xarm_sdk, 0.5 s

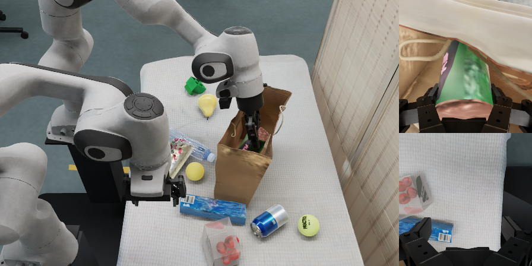R 329 -247 289, -2 -1 -100, -100 -1 2, 85. L 601 12 231, 23 -31 -92, 19 94 -27, 54. Camera 444 -735 1108, -1 66 -75, 100 2 0
right.set_servo_cartesian([329.4, -247.0, 289.2, 179.0, -0.4, -89.4])
right.set_gripper_position(850)
left.set_servo_cartesian([600.7, 11.6, 230.9, -163.7, 15.7, 173.2])
left.set_gripper_position(541)

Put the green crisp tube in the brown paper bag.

left.set_servo_cartesian([597.9, 10.1, 204.2, -163.6, 15.9, 173.2])
left.set_gripper_position(349)
